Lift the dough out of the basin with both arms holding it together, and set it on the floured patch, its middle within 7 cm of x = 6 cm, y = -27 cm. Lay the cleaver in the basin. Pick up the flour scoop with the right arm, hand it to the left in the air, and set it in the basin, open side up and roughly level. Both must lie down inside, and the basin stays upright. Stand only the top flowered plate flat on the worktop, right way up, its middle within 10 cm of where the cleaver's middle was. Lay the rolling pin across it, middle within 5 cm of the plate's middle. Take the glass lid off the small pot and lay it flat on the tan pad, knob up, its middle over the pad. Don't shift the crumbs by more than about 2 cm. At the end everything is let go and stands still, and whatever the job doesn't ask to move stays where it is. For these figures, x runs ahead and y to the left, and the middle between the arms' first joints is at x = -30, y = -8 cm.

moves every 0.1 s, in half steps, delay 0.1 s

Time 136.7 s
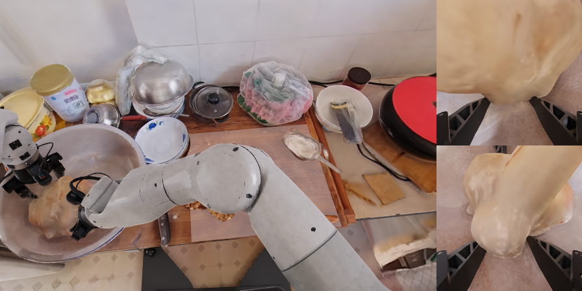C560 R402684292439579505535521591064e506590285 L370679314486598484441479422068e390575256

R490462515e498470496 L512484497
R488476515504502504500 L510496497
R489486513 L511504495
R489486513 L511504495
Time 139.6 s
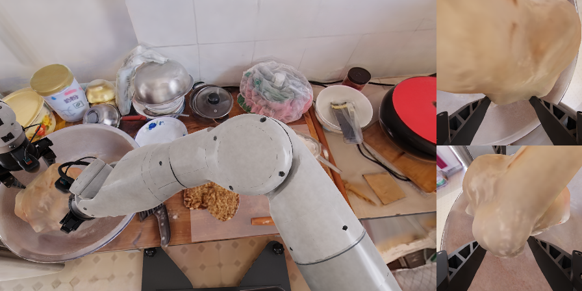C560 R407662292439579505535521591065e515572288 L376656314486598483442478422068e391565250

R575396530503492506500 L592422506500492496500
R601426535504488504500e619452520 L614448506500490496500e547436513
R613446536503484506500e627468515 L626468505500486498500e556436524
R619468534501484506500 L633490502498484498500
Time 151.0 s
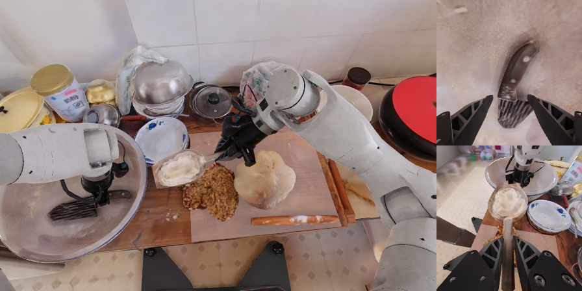C560 R498645321437575482473501596014e592613279 L406685309470594485543499410064e409564271

L571412515508504485495e517432468
L603410513511506475495e512434459
L612410508511508473493
L614416506511508473495
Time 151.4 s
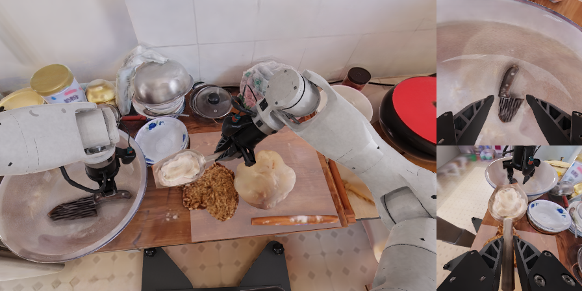C560 R498645321437575482473501596014e592613279 L422666312483598490540498409059e411551264

L616414506513508467493
L614412506516510459495
L618416508521512448494
L622422511524512440500
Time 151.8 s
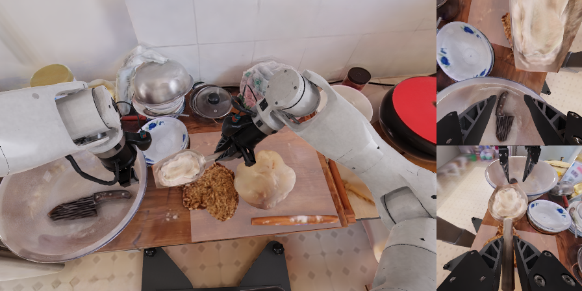C560 R498645321437575482473501596014e592613279 L443651313504600499535497407052e408545255

L625432513520510448500
L629438515516508459500
L627456517513506471500
L619474516508504479500
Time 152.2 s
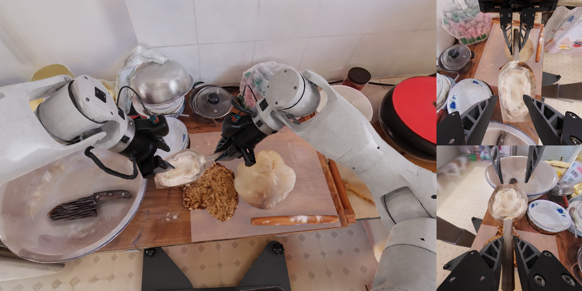C560 R498645321437575482473501596014e592613279 L472635316543589512528500404048e401549249

L589506513505504488500
L559530512503502494500e517522546
L539544508e514526542
L534546506
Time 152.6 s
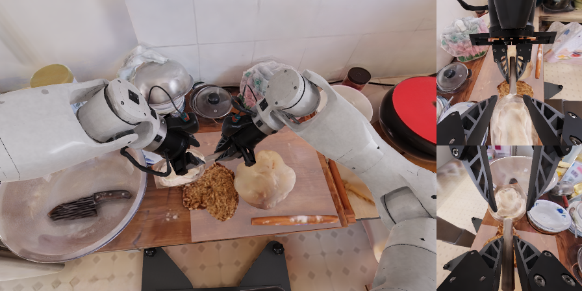C560 R498645321437575482473501596014e592613279 L488637319550585514527500404048e405551258

L526540505
L522532504
L514516505500500500460
L508504503500500500460
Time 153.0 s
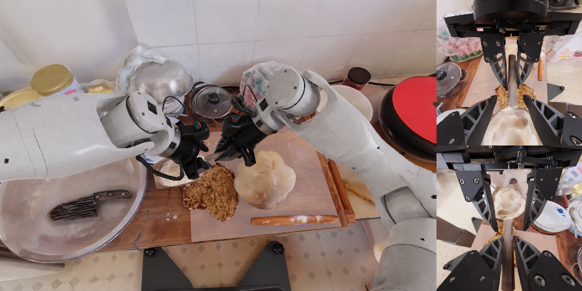C560 R498645321437575482473501596014e592613279 L493645320551585514527500404041e408554264

L500500504502500500466
L498502504502500500485
L498502504502500500485
L498502504502500500485
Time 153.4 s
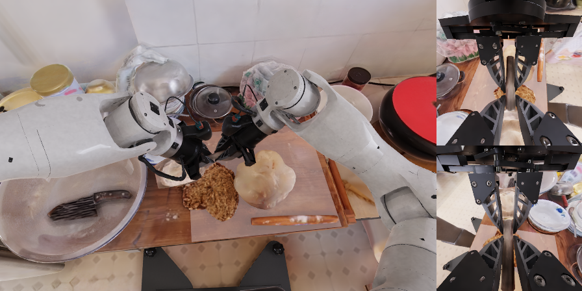C560 R498645321437575482474501596014e592613279 L494645320551585514526500403015e408554264

L498502504
L498500502
L498500502
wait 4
L498500502
L498500502
R498500498500500500528 L498500504
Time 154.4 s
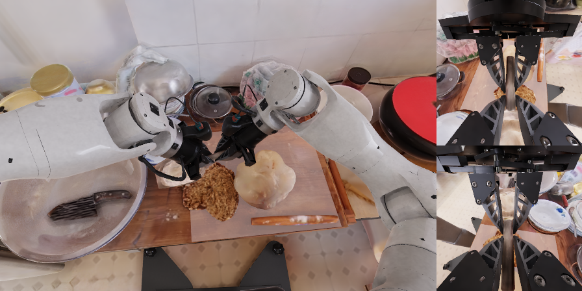C560 R498645321437575482474501596014e592613279 L494645320551585514526500403015e408554264

R498500498500500500528 L498500504
R500502502502500500521
R501504506e504492500 L502498496
R513492509e510480499 L486500497498504500490
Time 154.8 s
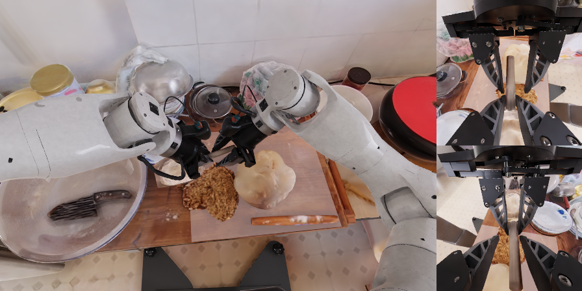C560 R497645320436575481473501596040e593613279 L493645321551585515527501404015e408554264

R523478508 L472500499498506500490
R534462522504494498500 L431500507500508500490
R539452528508488499500 L401500508502510500490
R530460555518472498493e481448532 L376502509500508500490
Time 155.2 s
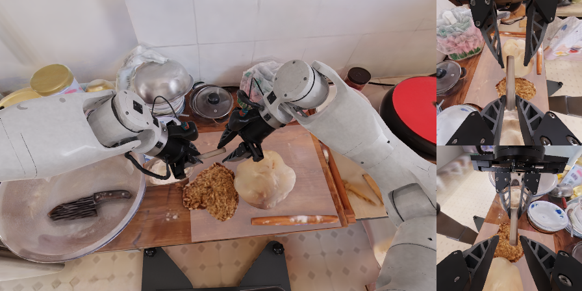C560 R502641321437575480470501595040e594610279 L487646320551585511521500402015e405555262

R517474572524454497493e454434552 L373502505500508498490
R493498588528448499488 L368510510502506500490e449532452
R476516594532450501491 L372518511500504500490e458538463
R456544580544460507491 L376530515500504498490
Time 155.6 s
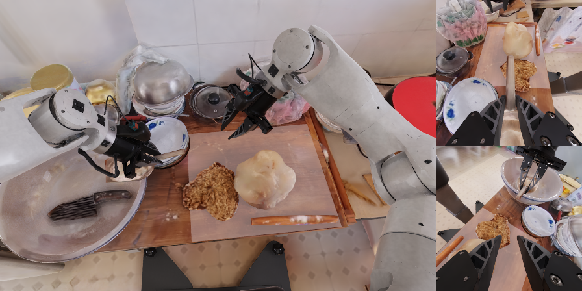C560 R504637337445580475439483577029e585599289 L457648321552585508514501401015e393560251

R443560566555468512495e477496512 L374540515
R436574540557466512500e496514502 L374546515500502500490
R437578524557464508500 L376548517500502502490
R434574515553462510500 L382556518498502502490
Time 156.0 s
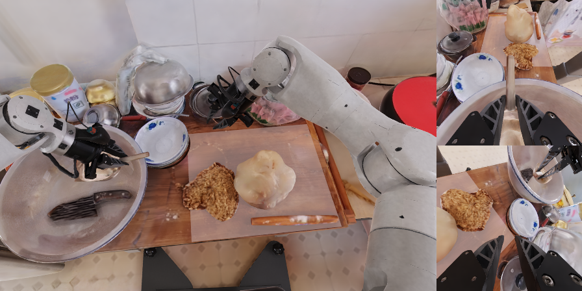C560 R493648351444583495425452546023e578598292 L432656324553585506511501401015e389567249

R437576508546462507500 L387562518
R454556501530472503500 L424572512500500502490
R470538497518482502500 L459576510
R486516499508492501500 L489576505
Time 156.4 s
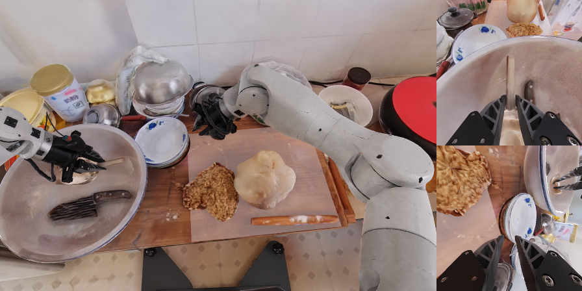C560 R482661353441581506420441512023e575604292 L413670326552585505510500400015e389575254

R494508495 L498572502
R496502498 L502552502
L502534502
L501514506500502498522
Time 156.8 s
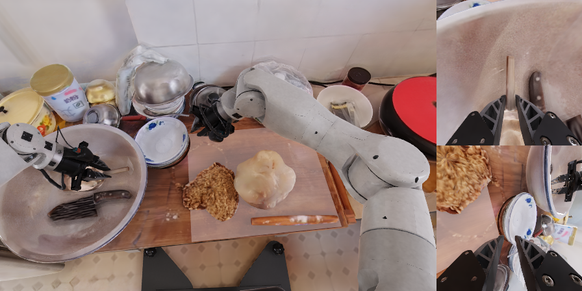C560 R481662354441580507420441509023e575605293 L412683326552585505510500400015e391581259

L502506500500502500522
L500502500500500500518
hold
hold
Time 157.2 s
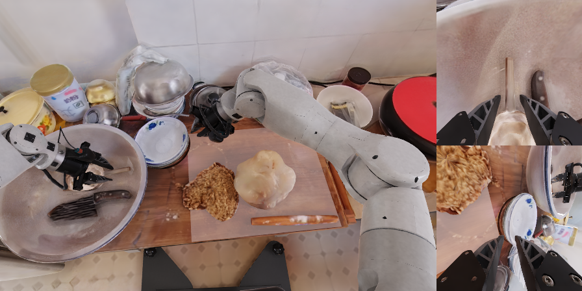C560 R481662353441580507420441509023e574605293 L412684327552585505509500400036e392582260

hold
hold
R492510501 L494486499
R484520502 L486474499
R472538503 L472446503
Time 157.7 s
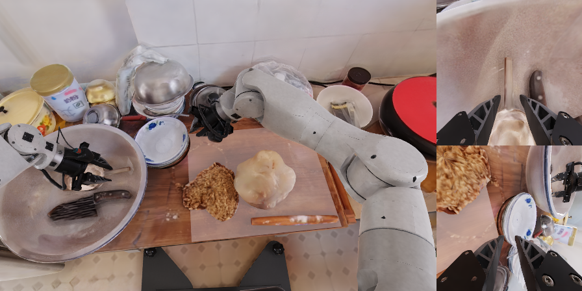C560 R479663354441580507420440509023e573605293 L411683326553585505509500400036e391582259

R465552504 L462426500
R468550501 L455400507
R478540502 L457386510
R484530502 L459388512
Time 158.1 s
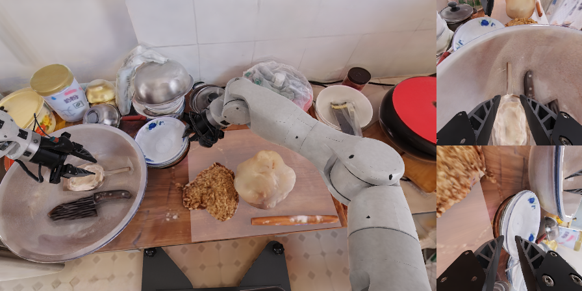C560 R473671354441580506420440508023e567609294 L404666326553585504509499400036e389577255

R488526503 L463396510
R494516501500502500477 L473426509
R500508500500500500477 L483452508
R500504498500500500490 L494478503
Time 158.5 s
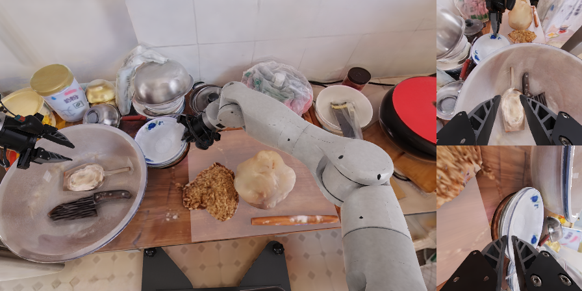C560 R471674355441580507420440509006e564610294 L398649327553585505509500400036e389572252

L499490506
L502496502
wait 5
R510488499
R520474498
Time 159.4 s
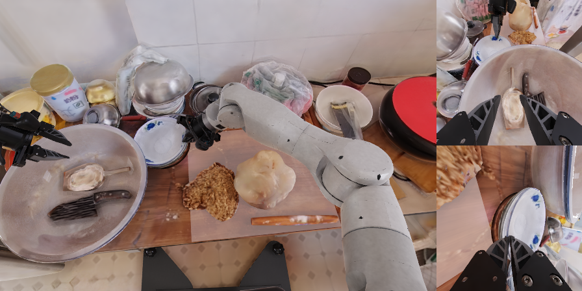C560 R471675354441580507420440509002e565610294 L397647328553585505509500400036e389571252

R530454501
R534438502
R557444490
R579454476502500504499
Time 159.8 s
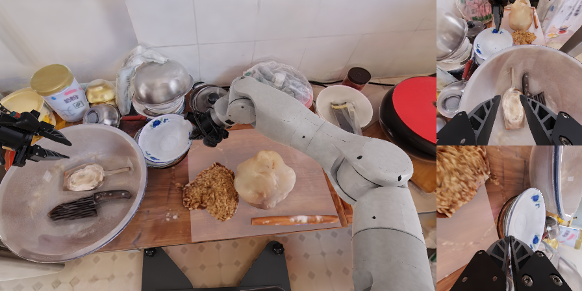C560 R478668353441580506420441509002e573607292 L397647328553585505509500400036e389571252

R576472442504498504499
R561482412504492504499e595512437
R535498375502478504499e579520438
R522506364502470502499
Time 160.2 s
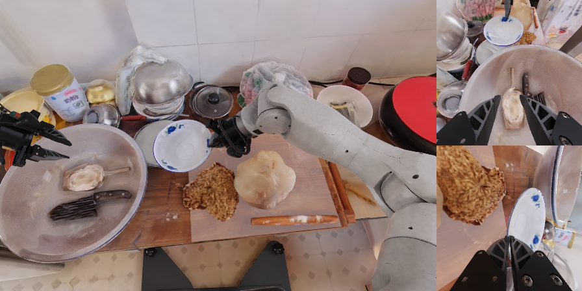C560 R492663343440579507421439507002e589606284 L397647328553585505509500400036e389571252

R501522359500466500499
R490536362498468498499
R463542370496472498499
R442538379496478498499e480546498
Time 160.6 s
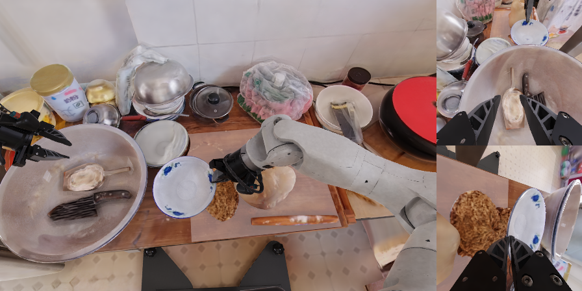C560 R493669313440580493421440488002e598610275 L397647328553585505509500400036e389571252

R441544413498486498499e472552503
R451550445498492502499
R474544479
R487536493
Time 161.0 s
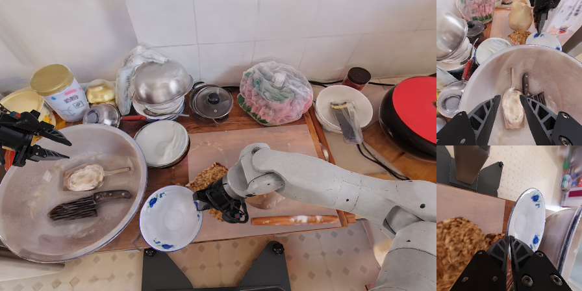C560 R484677298442581487422441482002e594617276 L397647328553585505509500400036e389571252

R494516501500500500519
R494502497500500500519
R496498500500500500513
hold
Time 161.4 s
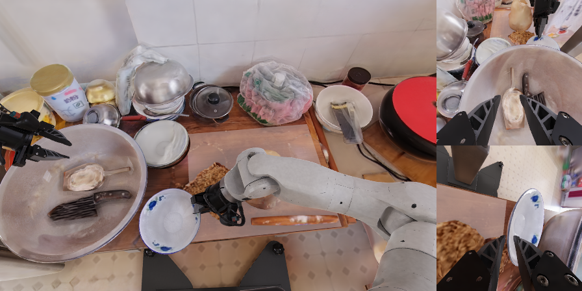C560 R483682297442580487422440482018e593619276 L397647328553585505509500400036e389571252

hold
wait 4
R510486503
R521472506
R541454510498508498505
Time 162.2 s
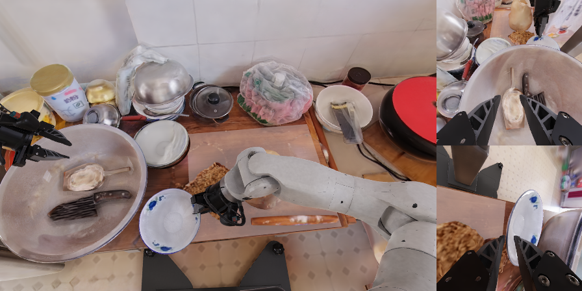C560 R483681297442580486422440482019e593619276 L397647328553585505509500400036e389571252

R553444512494516497505
R567454511484536494509
R578470506477554490507
R593488498471562487510
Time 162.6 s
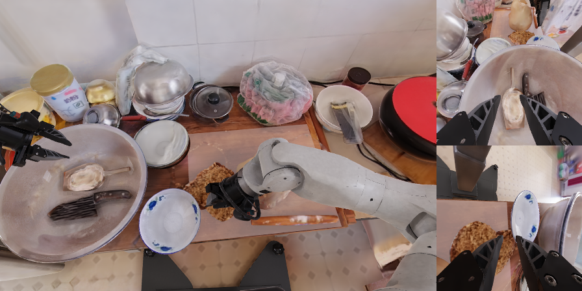C560 R495671299443581490418443504027e602611269 L397647328553585505509500400036e389571252

R599494492471564487508
R614508488469566487512e555462411
R622516483467566487508e550456405
R630526483467566487506
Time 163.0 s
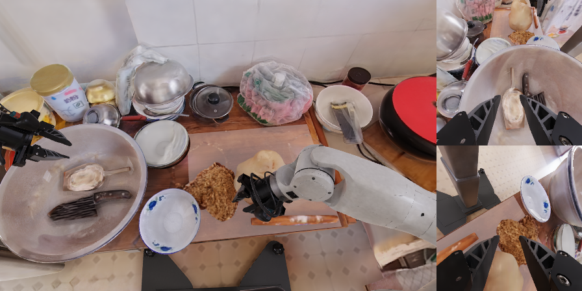C560 R513670298446584497425454547039e613604256 L397647328553585505509500400036e389571252

R630528483469566487500
R632530484467568487500
R631532481465566486500
R624532487469562485500
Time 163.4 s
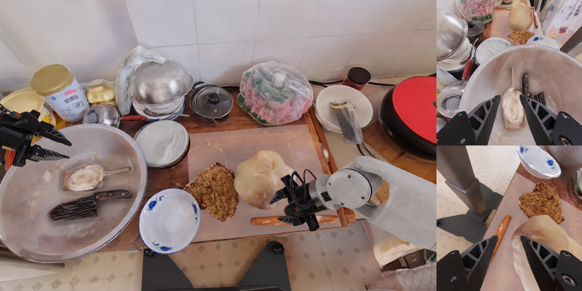C560 R543676294454589500460479589044e619591238 L397647328553585505509500400036e389571252

R618530486471560485500
R586522489479544490500
R561516492487528493500
R527508495494512497500
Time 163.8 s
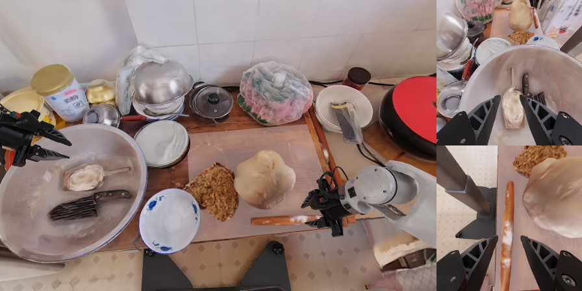C560 R563681292462592499494498600044e620585231 L397647328553585505509500400036e389571252

R512504497
hold
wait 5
R488514501
R474526499
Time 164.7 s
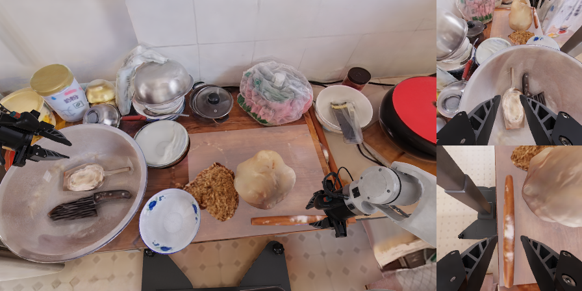C560 R565681292463593499497500600044e620584230 L397647328553585505509500400036e389571252

R462544496
R458556496
R468550495
R480540496
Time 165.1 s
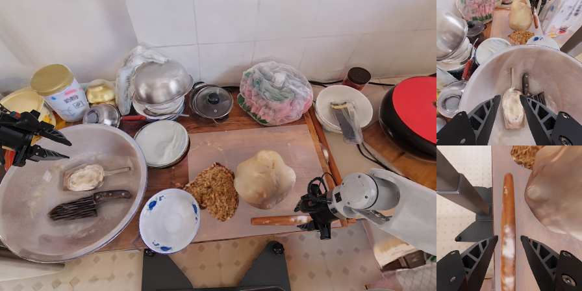C560 R559689292462593500497499600044e620590236 L397647328553585505509500400036e389571252

R492522499498502500460
R498508498498500500460
R502502502500500500469
R500500502500500500477
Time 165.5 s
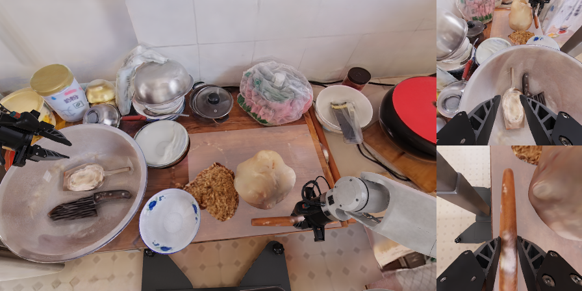C560 R556694291462593499498500600024e619593238 L397647328553585505509500400036e389571252

R500500500500500498477
R500500500500500498477
hold
hold
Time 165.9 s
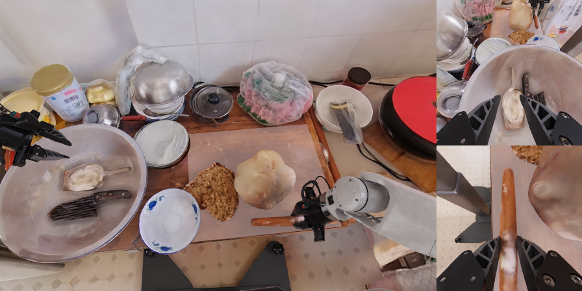C560 R556694291463593499498500600024e619593238 L397647328553585505509500400036e389571252

hold
R490488495
R483476488
R453454485500496502490
R431440485500494500490
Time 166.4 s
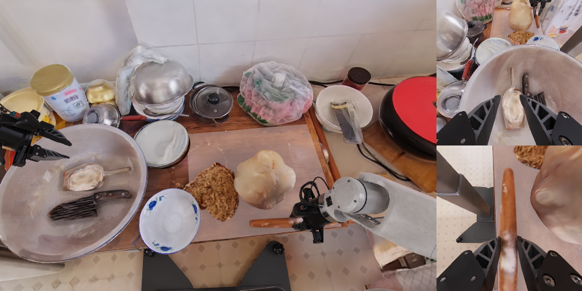C560 R555693290463593499498501600024e619592238 L397647328553585505509500400036e389571252

R396436493502490502490
R375438501502486502490
R367442504502478502490
R369444506502474502490
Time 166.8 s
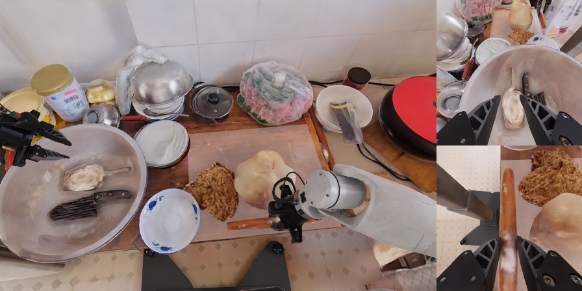C560 R537682288464593495493502600024e618597244 L397647328553585505509500400036e389571252

R366456508502478502490
R366466512502484502490e412574610
R366478510503476492490e380554626
R364484510504468482490
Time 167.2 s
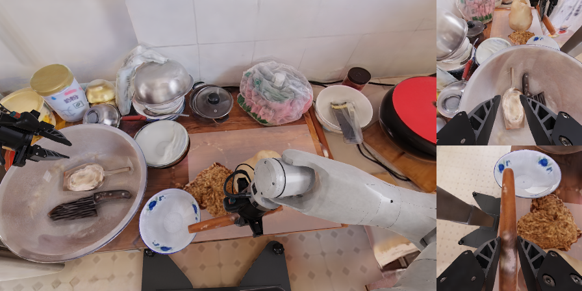C560 R510673289466593490478502597024e604612266 L397647328553585505509500400036e389571252

R366490514506472483490
R371496523507480487490
R388512531507486487490e354432573
R395520523505488490490e367472540
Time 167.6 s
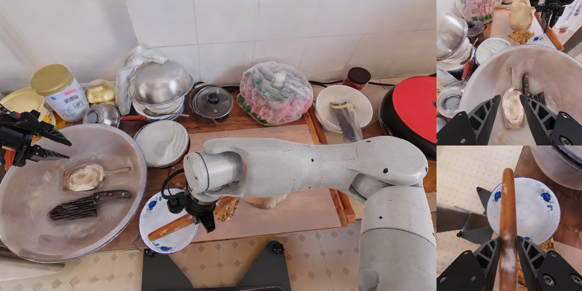C560 R483671290477596486460503591024e574604293 L397647328553585505509500400036e389571252

R438534516503494494490
R467540507
R492540503
R496532498
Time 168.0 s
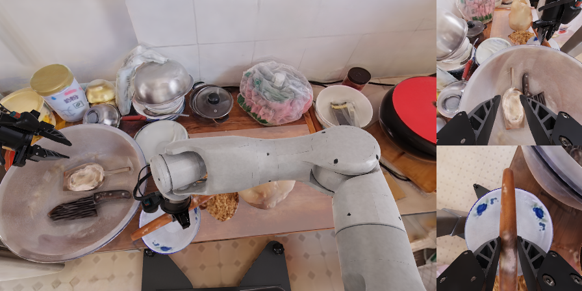C560 R468678293482597487455503589024e556603298 L397647328553585505509500400036e389571252

R500518498498500500523e494494501
R500508496498498500523e494484503
R500500504502498500518
hold
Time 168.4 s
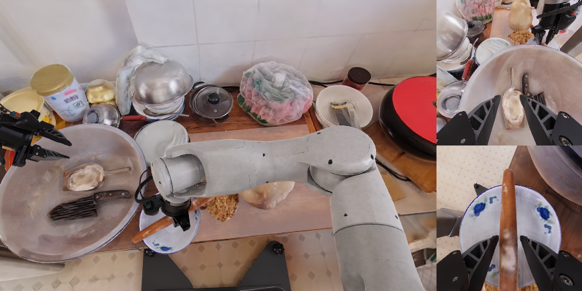C560 R468682293482597487455504589043e555603298 L397647328553585505509500400036e389571252

hold
hold
R502482500
R506466503
R512448517502508502500
